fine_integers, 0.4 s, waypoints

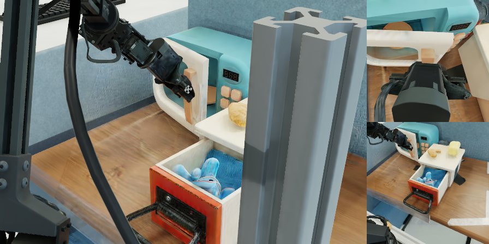R 391 183 88, 62 -17 -77, -19 -98 7, 18. Camera -95 -305 403, 62 62 -47, 71 -71 0
39088,18332,8766,28320,-2320,10114,1805

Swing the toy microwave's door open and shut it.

41017,17722,8765,28887,-391,10329,1632
